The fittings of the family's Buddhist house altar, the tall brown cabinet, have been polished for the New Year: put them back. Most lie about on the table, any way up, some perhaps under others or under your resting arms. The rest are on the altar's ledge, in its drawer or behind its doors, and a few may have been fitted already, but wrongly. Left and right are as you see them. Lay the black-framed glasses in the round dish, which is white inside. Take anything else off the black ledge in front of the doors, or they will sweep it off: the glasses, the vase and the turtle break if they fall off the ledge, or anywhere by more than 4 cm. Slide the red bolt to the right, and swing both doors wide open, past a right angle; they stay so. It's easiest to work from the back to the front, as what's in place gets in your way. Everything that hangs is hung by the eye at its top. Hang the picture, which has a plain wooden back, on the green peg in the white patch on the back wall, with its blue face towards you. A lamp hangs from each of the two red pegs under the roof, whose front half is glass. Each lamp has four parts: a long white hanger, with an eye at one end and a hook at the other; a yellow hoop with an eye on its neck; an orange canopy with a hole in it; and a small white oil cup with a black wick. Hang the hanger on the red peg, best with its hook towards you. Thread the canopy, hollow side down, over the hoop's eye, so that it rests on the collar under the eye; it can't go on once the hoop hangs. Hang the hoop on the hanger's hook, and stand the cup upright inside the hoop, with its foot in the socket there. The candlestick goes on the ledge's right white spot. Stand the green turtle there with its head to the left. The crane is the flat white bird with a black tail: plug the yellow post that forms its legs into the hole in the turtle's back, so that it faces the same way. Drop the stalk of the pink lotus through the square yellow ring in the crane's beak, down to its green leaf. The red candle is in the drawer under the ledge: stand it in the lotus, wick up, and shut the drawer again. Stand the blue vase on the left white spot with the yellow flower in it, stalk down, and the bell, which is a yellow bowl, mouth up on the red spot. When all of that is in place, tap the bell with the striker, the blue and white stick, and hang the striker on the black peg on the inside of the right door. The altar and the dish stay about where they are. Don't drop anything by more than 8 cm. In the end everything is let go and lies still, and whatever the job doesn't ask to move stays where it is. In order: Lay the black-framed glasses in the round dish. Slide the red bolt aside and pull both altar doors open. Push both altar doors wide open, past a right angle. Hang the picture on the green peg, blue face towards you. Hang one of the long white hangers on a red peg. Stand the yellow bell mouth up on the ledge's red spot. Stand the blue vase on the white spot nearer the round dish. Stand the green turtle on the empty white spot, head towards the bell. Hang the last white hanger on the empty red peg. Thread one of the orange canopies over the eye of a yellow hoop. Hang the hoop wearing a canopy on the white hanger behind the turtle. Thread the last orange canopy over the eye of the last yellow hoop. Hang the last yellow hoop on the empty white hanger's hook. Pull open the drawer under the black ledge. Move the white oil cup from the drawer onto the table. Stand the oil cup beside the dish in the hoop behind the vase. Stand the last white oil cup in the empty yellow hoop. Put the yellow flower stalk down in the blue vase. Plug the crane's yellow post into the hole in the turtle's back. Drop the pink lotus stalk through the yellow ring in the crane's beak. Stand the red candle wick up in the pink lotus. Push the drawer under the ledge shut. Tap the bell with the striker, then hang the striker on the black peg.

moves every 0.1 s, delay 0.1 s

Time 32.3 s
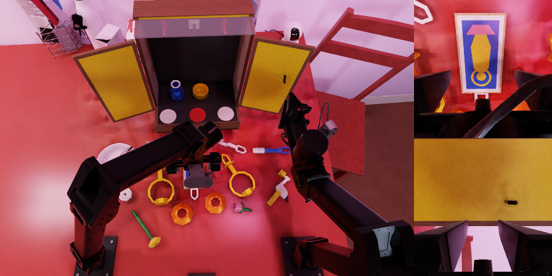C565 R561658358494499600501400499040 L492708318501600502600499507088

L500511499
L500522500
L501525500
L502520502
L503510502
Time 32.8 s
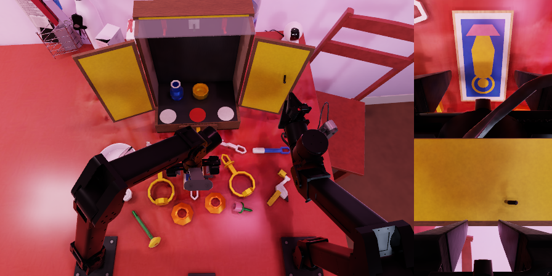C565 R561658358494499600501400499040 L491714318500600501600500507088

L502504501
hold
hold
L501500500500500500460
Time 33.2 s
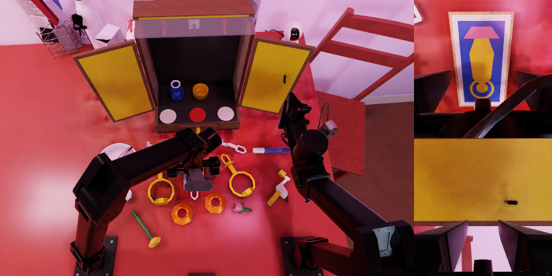C565 R561658358494499600501400499040 L492716318500600502600499507088

L501500500500500500460
L501500500500500500460
L501500500500500499460
L501500500500500499460
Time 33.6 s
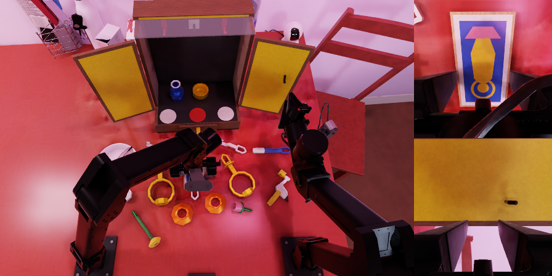C565 R561658358494499600501400499040 L492717318500600502600500507070

L501500501500500499460
L501482500
L501465500
L501470500
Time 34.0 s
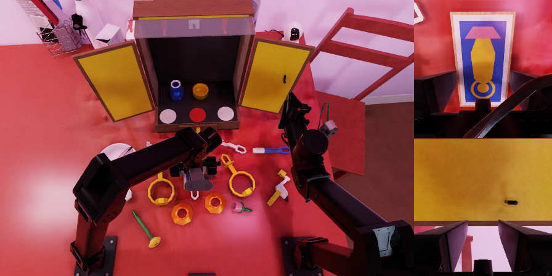C565 R561658358494499600501400499040 L492713318500600501600500507070

L499487499
L498499498
hold
hold
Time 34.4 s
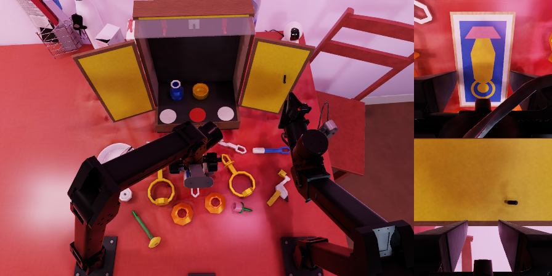C565 R561658358494499600501400499040 L492708318501600502600499507070

hold
L504494503500495494490
L509489507500490488490
L514483517502481482490
L516480524503474478490
L514478531505469478490
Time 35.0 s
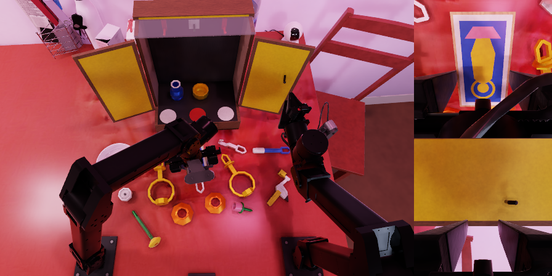C565 R561658358494499600501400499040 L495704322515599504596484522070

L513477536506466479490
L512476539507465480490
L511475541507465480490
L509472543508465480490
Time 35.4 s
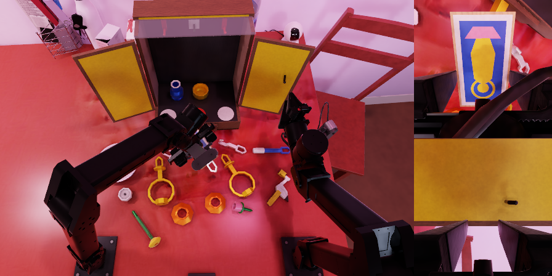C565 R561658358494499600501400499040 L498698332532593518577464552070

L507471544509465480490
L505469544509465480490
L504467543509465479490
L502465543510466477490
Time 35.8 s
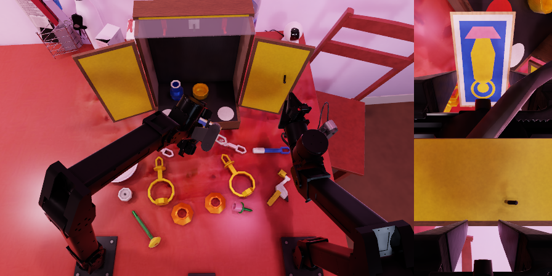C565 R561658358494499600501400499040 L500689348538582544535444575070

L502461543511467475490
L501459542512467473490
L500458540511468472490
L499457539512470471490
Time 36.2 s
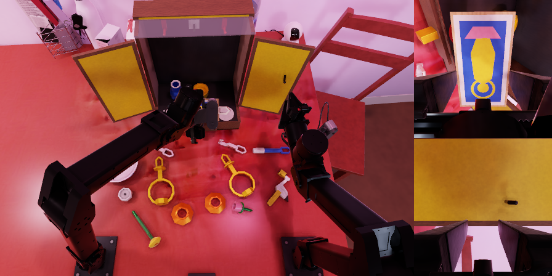C565 R561658358494499600501400499040 L500679362535566566488433573070

L497458537512471470490
L495458534513472469490
L495457532513472467490
L494458530514474466490
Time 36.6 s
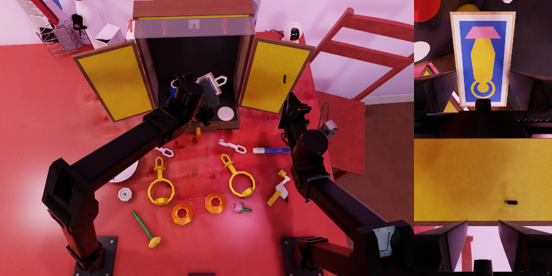C565 R561658358494499600501400499040 L498668373527548584445436554070

L493459528515475466490
L493461526515477465490
L492462524516478464490
L493467522517479464490
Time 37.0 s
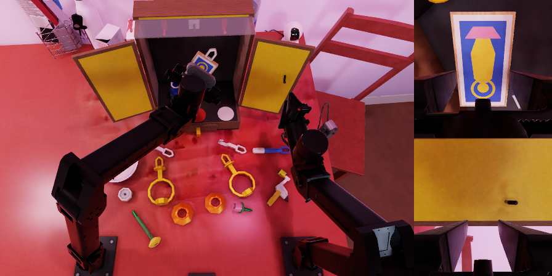C565 R561658358494499600501400499040 L496658383514527595413458525070

L493470521518480464490
L495479517517484469490
L496485514515488474490
L497488508510492484490
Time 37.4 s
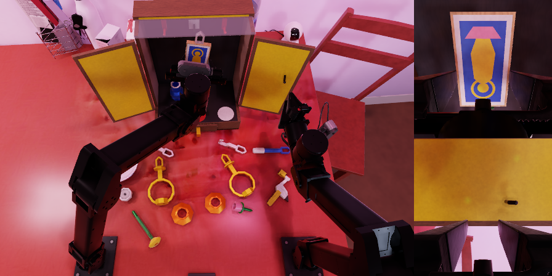C565 R561658358494499600501400499040 L494653391499508600401490500070

L497487503507496491490
L498487500505498495490
L499489499504498496490
L499490499503498496490
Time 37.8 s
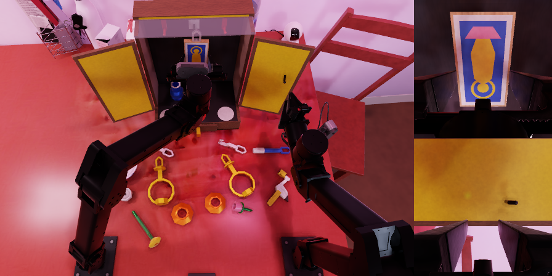C565 R561658358494499600501400499040 L494652393496503600400498496070

L498490499503499496490
L498491500503499497490
L498492500503499497490
L498492500503498497490
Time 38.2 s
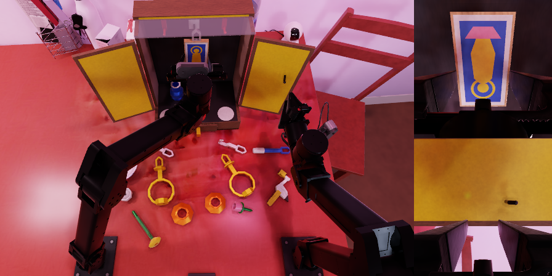C565 R561658358494499600501400499040 L494652393495503600400499495070

L498492500503498497490
L498492500503499497490
L498492500503499497490
L498492500503499497490
L498492500503499497490
L498492500503498497490
L498493500502499498490
L498494500502499498490
L499494500502499498490
L499494500502499498490
L498494500502499498490
L498494500502499498490
L499494500502499498490
L499494500502499498490
L499494500502499498490
L498494500502499498490
L497493502503499498490
L496493505503499499490
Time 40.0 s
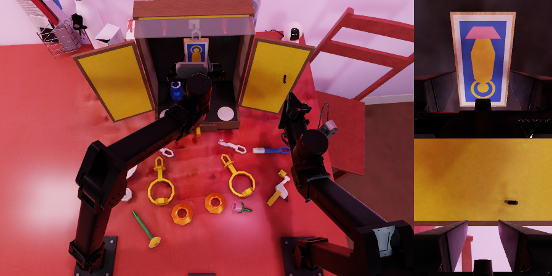C565 R561658358494499600501400499040 L494651393495502600400500495070

L496494505
L498496506
L499497507
L500498506
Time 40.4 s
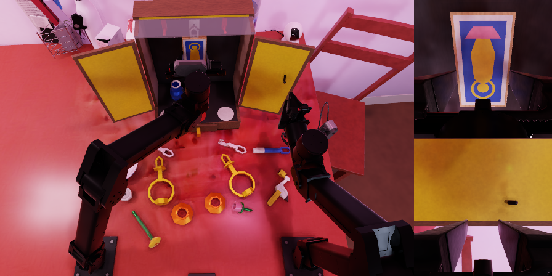C565 R561658358494499600501400499040 L493650394494500600400501494070

L499500506
L500500507
L500500506
L500501506
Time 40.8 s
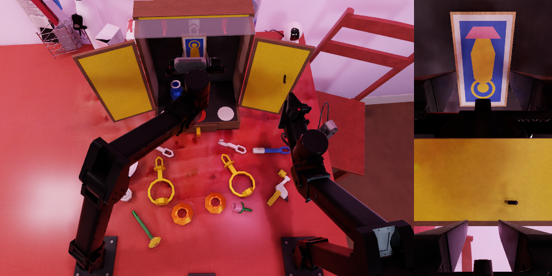C565 R561658358494499600501400499040 L493650397494500600400501494070

L500501507
L499501506
L499503504
L500504503
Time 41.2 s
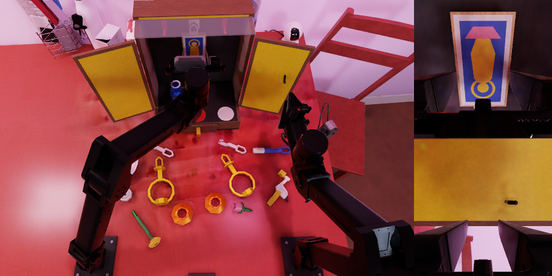C565 R561658358494499600501400499040 L492652399494500600400501494070

L501503502
L500503502
L500503501
L500504501
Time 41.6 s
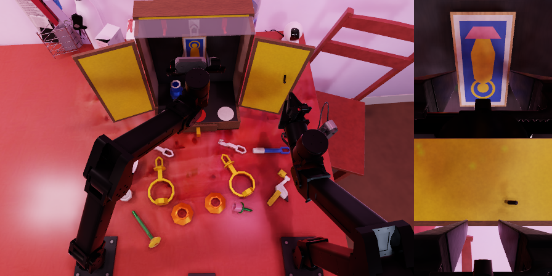C565 R561658358494499600501400499040 L493654400494501600400501494070

L500506501
L499507501
L499506501
L499505500
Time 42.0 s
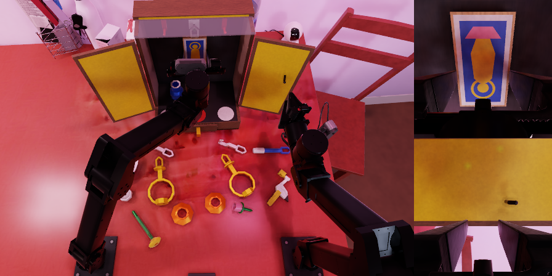C565 R561658358494499600501400499040 L493655400495499600400501495070

L499505500
L500500500500500500490
hold
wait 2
L500501500500500500518
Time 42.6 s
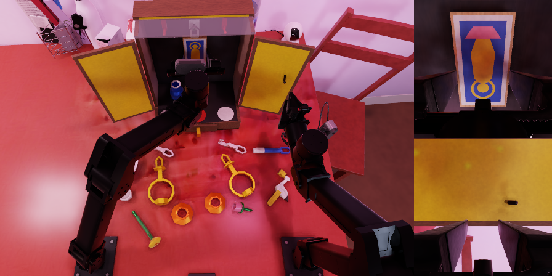C565 R561658358494499600501400499040 L493655400495499600400501495070

L500501500500500500518
L500500500500500500515
hold
hold
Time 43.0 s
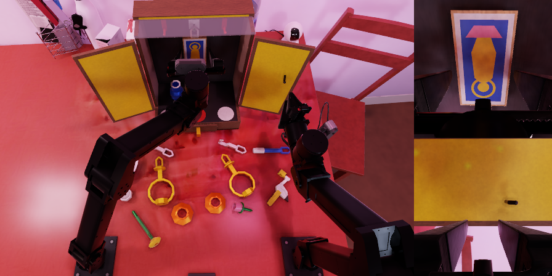C565 R561658358494499600501400499040 L493655400495499600400501495086

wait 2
R491503501492501503495 L501501487
R483505502485503505495 L501502474
R477521500473504508500 L498499462499500500500
R476538498465505509500 L493496458498500500500
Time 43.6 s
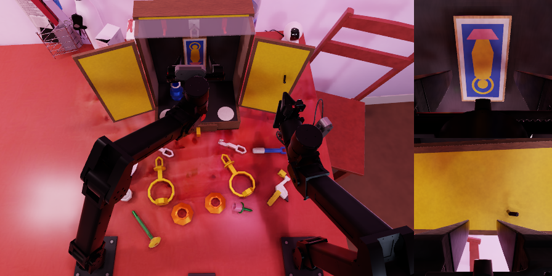C565 R557658358493507600503400507036 L493656396496500600400500496086

R477552493459505509500 L478496457494499502500
R478555489458506508500 L468498456491500503500
R479554484458506508500 L460501458489501504500
R479551480459507508500 L458505461487501505500
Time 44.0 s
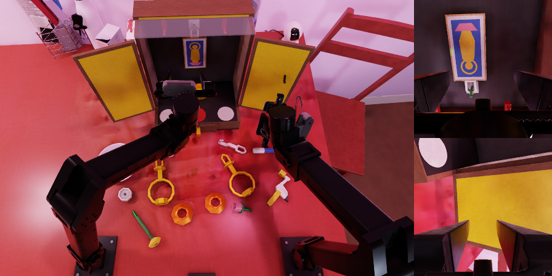C565 R546673357494550586515415550036 L486655379496507600400497496086

R477550477459507508500 L456508464486502505500
R475548475459507508500 L455510464485503505500
R473547474459506508500 L454512465485503504500
R472545473459506508500 L454513465484503504500
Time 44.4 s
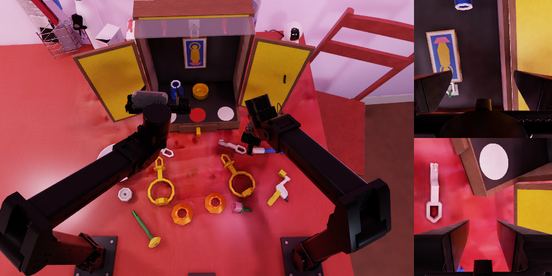C565 R537690351493585552526451584036 L469656364497523597400492499086

R475537476466505507500 L455513465484503503500
R479529479472505505500 L455513464484502502500
R489515487484503502500 L456513462484502500500
R498507492492502500500 L457512460484501499500
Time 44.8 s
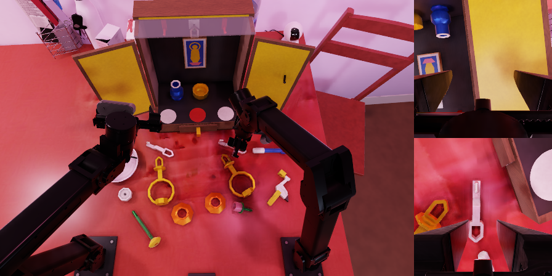C565 R526705344485598511533495594036 L449659349499543590401489504086

R503502495497502499500 L459511458485500498500
R502501497 L460510456486500497500
R502502497 L461508454488499496500
R502502497 L464506453489498495500
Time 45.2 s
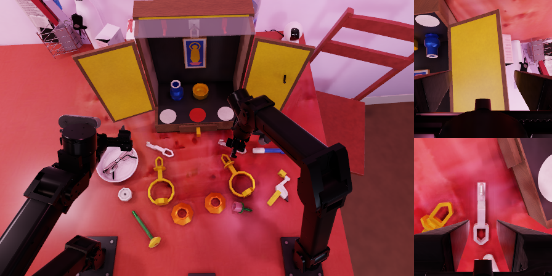C565 R525705343484598508534498594036 L432661333499557582400494503086

R502501497 L472505460492498496500
R503501497 L478503468495498497500
R502502497 L490501483
R502502497 L498501493
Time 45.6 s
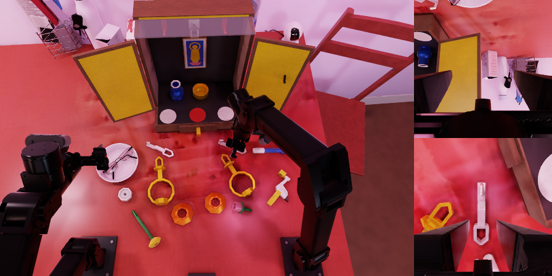C565 R525705343484598508534498594036 L421662321498564577400499498086

R502502497 L501500498
R502502497
R502502497
R502501497
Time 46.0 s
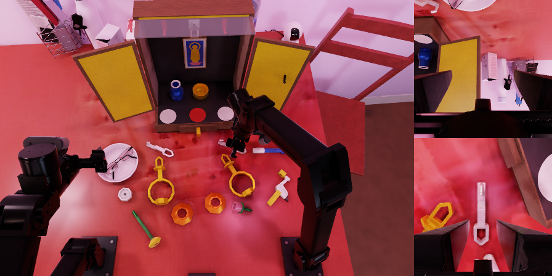C565 R525705343484598508535498594036 L421663319499565576400500499086

R502501498
R502501499
hold
hold
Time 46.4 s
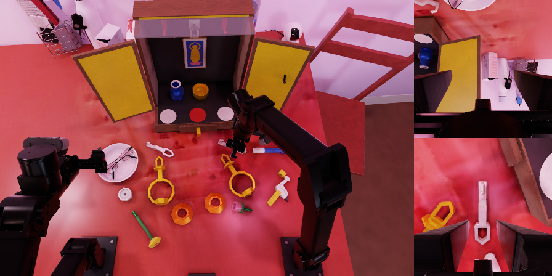C565 R525705342485599507535498594036 L421663319499565576400499499086

hold
R500512499
R499522499
R498525500499501499500
R497520502
R498511502
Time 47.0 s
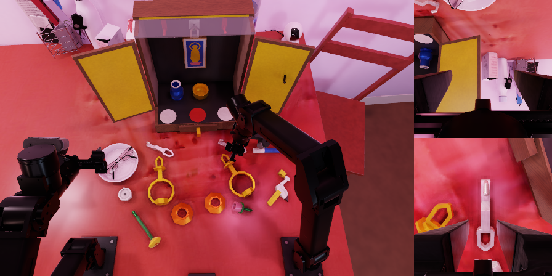C565 R525712341486599505536500593036 L421663319499565576400499499086

R499505502
hold
hold
R500501501500500500465
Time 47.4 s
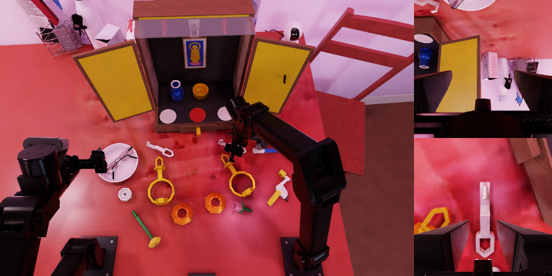C565 R525714342485599506536500593036 L421662319499565576400499499086

R500501501500500500465
R500500501501500500479
R500500501501500500489
R500500500500500500490
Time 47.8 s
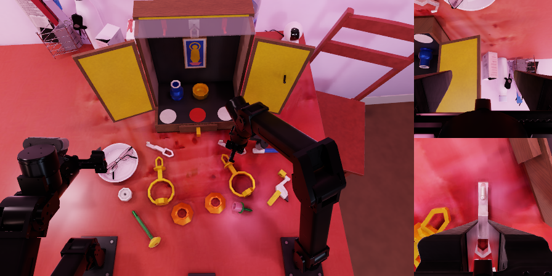C565 R525714342486599506536500593012 L421662319499565576400499499086

R500500500500500499490
R500483500
R500465500
R501471500
R502486499
R502499498
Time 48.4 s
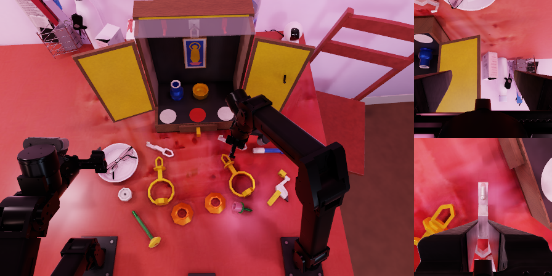C565 R524706342485599507536499593012 L421662319499565576400499499086

hold
hold
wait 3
R496489505507496499490
R492478509513492497490
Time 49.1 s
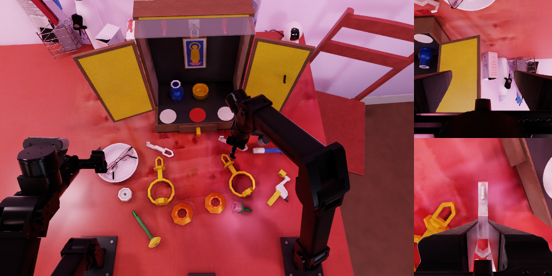C565 R525706342487599506536499593012 L421662319499565576400499499086

R489471516521484493490
R489470521525479490490
R491471526527476487490
R492473526527475485490
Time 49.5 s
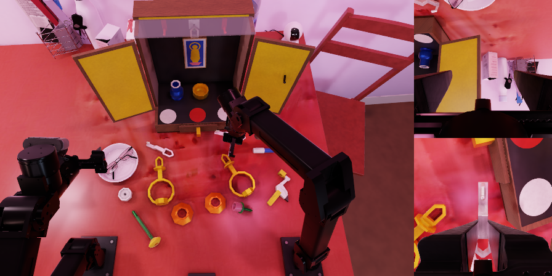C565 R521696347492596528515473595012 L421662319499565576400499499086

R493473527526475483490
R493471528525475481490
R493469529525476479490
R493468528525477478490
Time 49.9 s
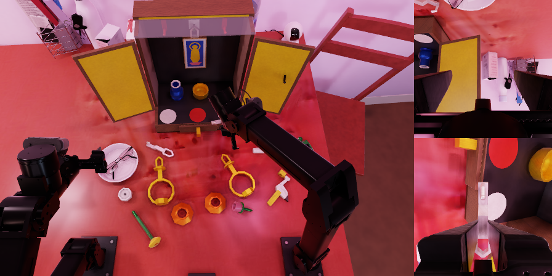C565 R518687355498584554478447582012 L421662319499565576400499499086

R493465527525478477490
R494462527524480475490
R494458527524482473490
R494457526524483472490
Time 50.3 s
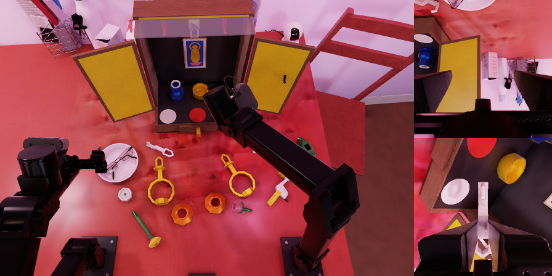C565 R516677364502566575442440555012 L421662319499565576400499499086

R495453526524484471490
R495451525524486470490
R496448524523489469490
R497446523523491469490
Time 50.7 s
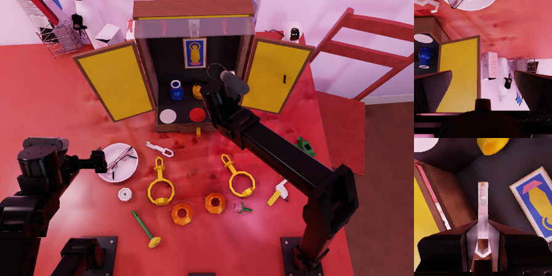C565 R514662373505543590414456526012 L421662319499565576400499499086

R498442522524493469490
R499437521525495469490
R501443517522497475490
R502451513518498480490
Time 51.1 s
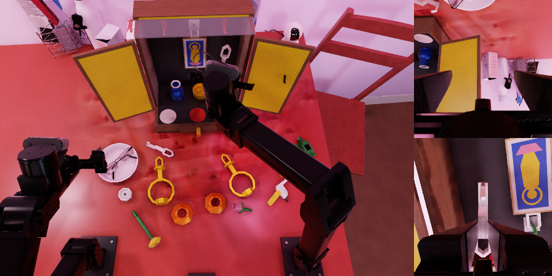C565 R513646380507518598402484510012 L421662319499565576400499499086

R501470508511499489490
R499484504506499496490
R497493502503499499490
R498494501503499501490
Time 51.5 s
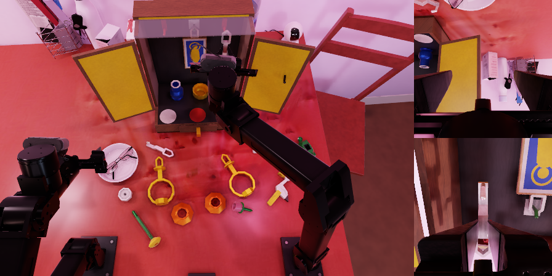C565 R514636383508503600400501508012 L421662319499565576400499499086

R498493501503499501490
R498493501503499502490
R498493501503499501490
R498493501503499501490
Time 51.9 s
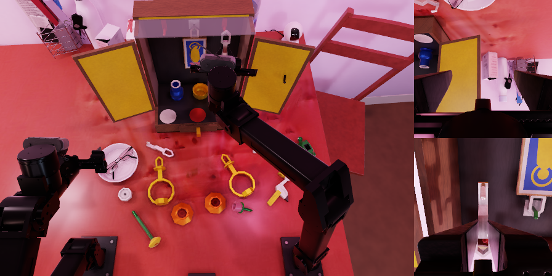C565 R514636383508503600400501508012 L421662319499565576400499499086

R498493501503499502490
R498493501503499502490
R498493501503499502490
R498493501503499502490
R498493501503499502490
R498493501503499502490
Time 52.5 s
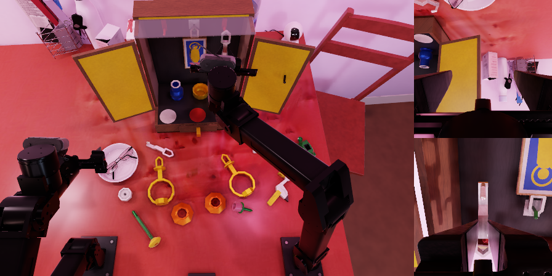C565 R514636383508503600400501508012 L421662319499565576400499499086

R498495500
R499497500
hold
hold
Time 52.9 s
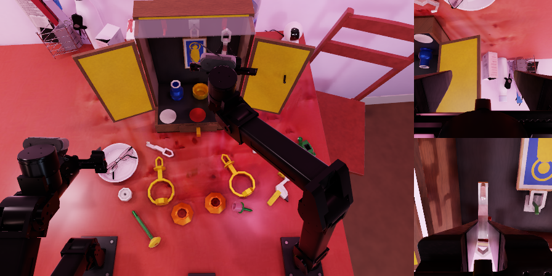C565 R514634383508501600400500508012 L421662319499565576400499499086

hold
R499500503
R499500506
R500500506500499499490
R501500507
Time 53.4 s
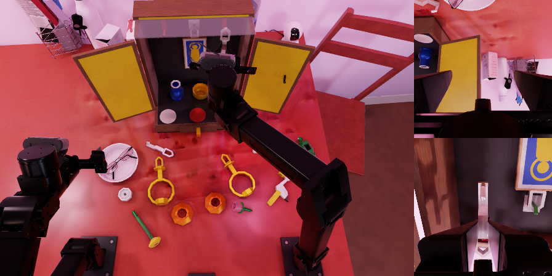C565 R514634384508500600400499508012 L421662319499565576400499499086

R500500508
R500502507499500498490
R500503506
R501503507
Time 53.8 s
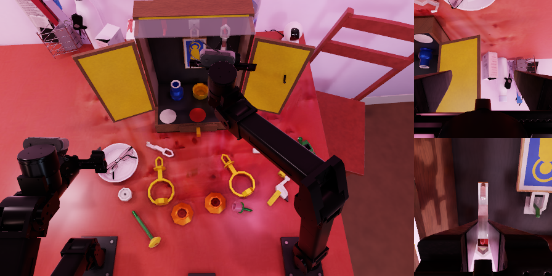C565 R514634387507500600400500507012 L421662319499565576400499499086

R501502506
R500500500500500500490
hold
R501500500
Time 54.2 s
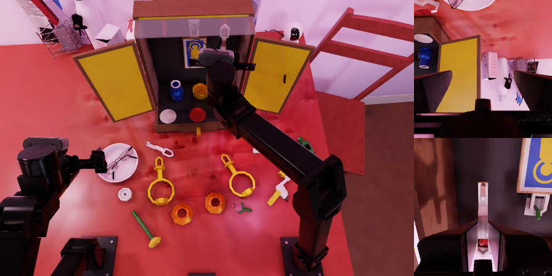C565 R514634387509501600400501509012 L421662319499565576400499499086

R501500499
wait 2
R502500496
R502500493
R502499492
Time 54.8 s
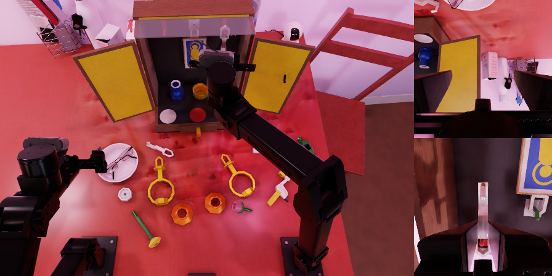C565 R514635386508501600400501508012 L421662319499565576400499499086

R501499491
R501499491
R501499493
R501499496
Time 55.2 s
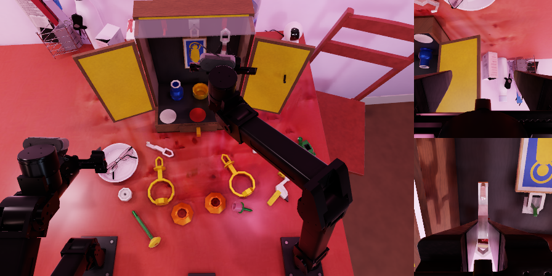C565 R514635384507501600400501507012 L421662319499565576400499499086

R501499498
hold
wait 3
R500501502
R498502505
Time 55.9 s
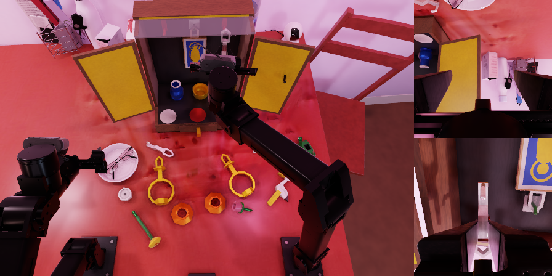C565 R514634383507501600400501507012 L421662319499565576400499499086

R498502505
R499502507
R499501508
R500501508500500499490
